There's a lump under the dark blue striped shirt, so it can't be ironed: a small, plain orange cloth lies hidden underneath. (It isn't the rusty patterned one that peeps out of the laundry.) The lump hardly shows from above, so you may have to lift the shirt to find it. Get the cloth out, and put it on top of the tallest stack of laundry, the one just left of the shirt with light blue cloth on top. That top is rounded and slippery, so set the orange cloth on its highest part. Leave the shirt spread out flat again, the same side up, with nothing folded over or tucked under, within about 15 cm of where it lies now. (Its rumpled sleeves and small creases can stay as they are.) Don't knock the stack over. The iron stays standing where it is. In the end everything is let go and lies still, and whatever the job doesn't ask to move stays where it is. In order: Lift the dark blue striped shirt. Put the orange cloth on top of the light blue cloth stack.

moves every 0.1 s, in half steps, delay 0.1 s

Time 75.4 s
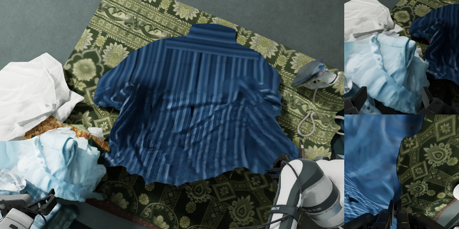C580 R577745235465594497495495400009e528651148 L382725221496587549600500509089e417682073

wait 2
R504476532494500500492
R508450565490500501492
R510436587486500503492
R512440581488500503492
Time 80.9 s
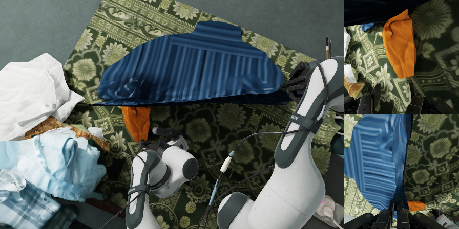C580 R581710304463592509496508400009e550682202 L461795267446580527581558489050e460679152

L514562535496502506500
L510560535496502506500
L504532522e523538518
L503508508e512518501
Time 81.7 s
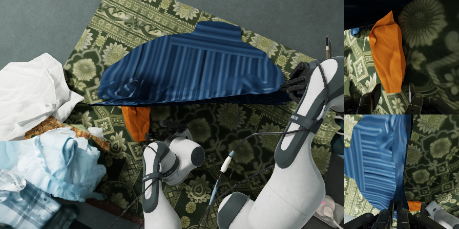C580 R581710304463592509496508400009e550682202 L463806273443578526578561487050e468691159

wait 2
L487526507500500500505
L475546514502500500505
L471554518
L477538512
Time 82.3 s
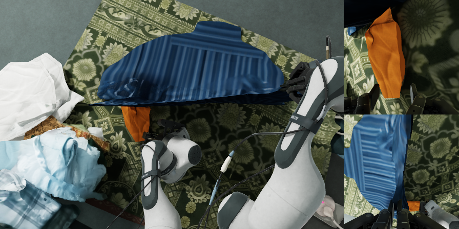C580 R581710304463592509496508400009e550682202 L459812275443578526578561487055e469693161

L484522505
L482520505
L482518505
L486512503
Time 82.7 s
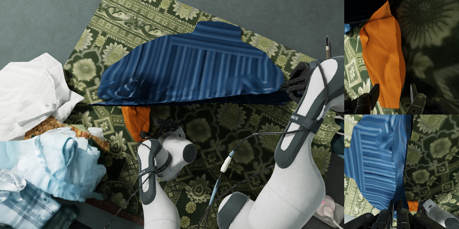C580 R581710304463592509496508400009e550682202 L455817277443578526578561488055e470696163

L488508501
L492506501
L490506501500500498478
L490506501500500498478
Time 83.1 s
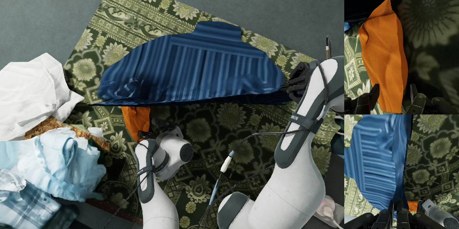C580 R581710304463592509496508400009e550682202 L453818277443578527578561488053e470697164

L490504501500500500482
L496504500500500500468
L500506498500500500476
L498508498500500500469
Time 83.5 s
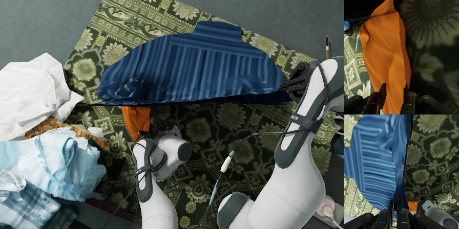C580 R581710304463592509496508400009e550682202 L451819278444578527578561488027e469697165

L498510498498500500478
L498508498498500500480
L498508498500500500480e504508498
L498508498500500500480e506508498
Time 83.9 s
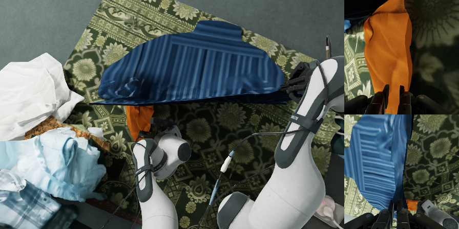C580 R581710304463592509496508400009e550682202 L451819278444578527578561488020e469697165

L498508498
L498508498
L498508498
L498508498
L498508498
L502474472
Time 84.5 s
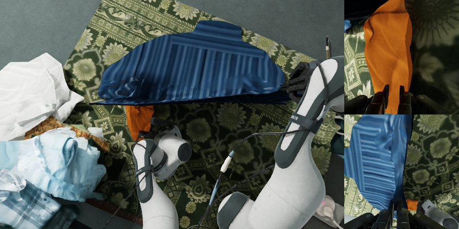C580 R581710304463592509496508400009e550682202 L451819278443578527578561488020e469695162

L504440446
L505412426
L501408428500498500482
L496416438500498502482
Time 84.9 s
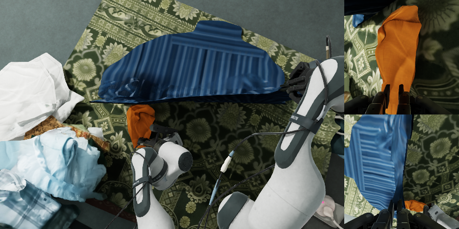C580 R581710304463592509496508400009e550682202 L453807267444579526579560487018e466687154

L496416440500498502482
L496410444e461446431
L491406449500496502490e454450435
L485400457500492502490
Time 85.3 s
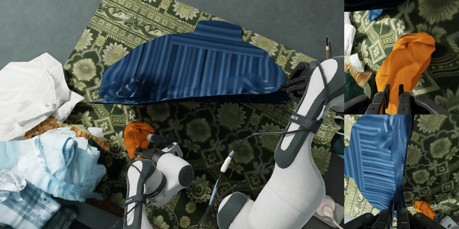C580 R581710304463592509496508400009e550682202 L452786255443578525579561489018e456673141

L483396463500490502490
L476392470500490502490
L476394472500490504490
L478390472500490504490e471484456
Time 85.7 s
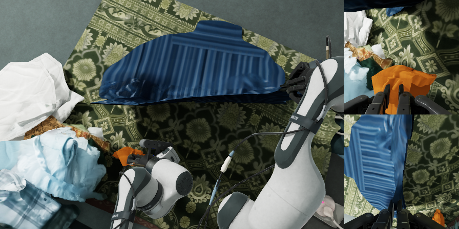C580 R581710304463592509496508400009e550682202 L449767249441578522579561494018e447665133

L478390472498490502490e481492453
L487436481498494502490
L494482494
L496510500
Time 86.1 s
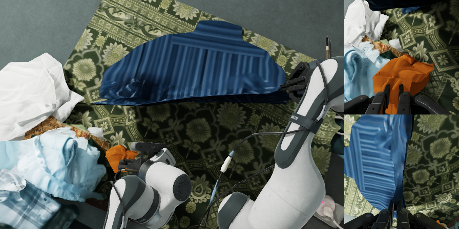C580 R581710304463592509496508400009e550682202 L446750245439577518578562497018e443663126

L496502502
hold
hold
hold
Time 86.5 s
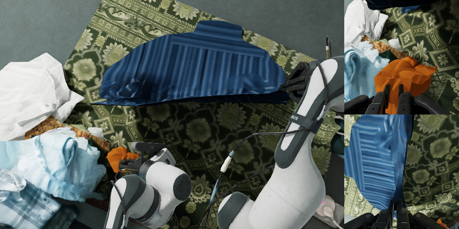C580 R581710304463592509496508400009e550682202 L446751245439577518578562497018e443663126

hold
hold
hold
hold
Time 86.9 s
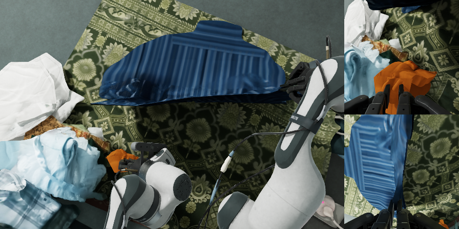C580 R581710304463592509496508400009e550682202 L446751245439577518578562498018e443663126

hold
hold
hold
hold
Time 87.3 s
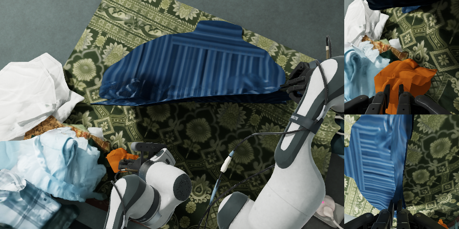C580 R581710304463592509496508400009e550682202 L446751245439577518578563498018e443663126

hold
hold
hold
hold
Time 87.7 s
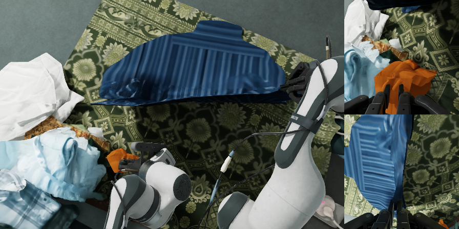C580 R581710304463592509496508400009e550682202 L446751245439577518578563498018e443663126

hold
hold
hold
hold
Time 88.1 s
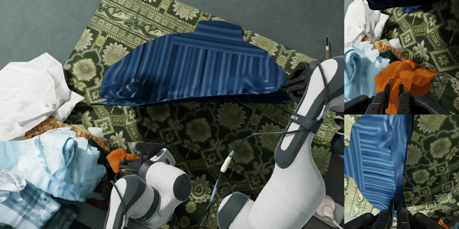C580 R581710304463592509496508400009e550682202 L446751245439577518578563498018e443663126

hold
hold
L476462500500492500490
L450424499500484500490
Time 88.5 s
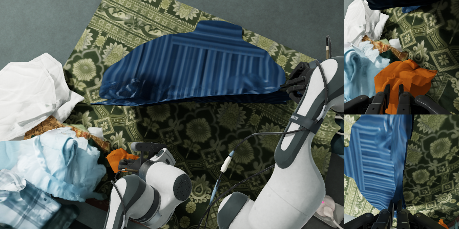C580 R581710304463592509496508400009e549681202 L444749245438577517578563500018e443663126

R501502492 L438402500498482500490
R501502488498500500492 L442412498498482500490
R502508468494500500492e479466479 L440422502498482502490
R501514452490500499492 L433422505498484502490
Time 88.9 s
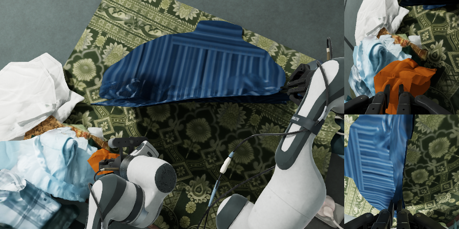C580 R581710302462592508496507400009e548679200 L432732245436577508577563509018e441662125

R501524424486500499492 L427426509498482502490
R502526410486502499492 L423432511498482502490
R501538400486502497492 L421438515498482502490
R503546398490500497492 L417444518498484500490
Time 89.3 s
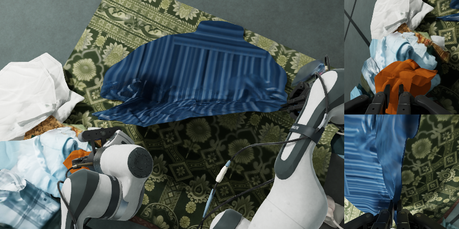C580 R582714286462593499494497400009e542668191 L416716246434575499574565520018e440662129

R501556400 L414452524498484500490
R501558402 L414460530498484500490
R501566404504498496492 L411470536498486500490
R498570408508498497492 L409476540498486500490e460490563
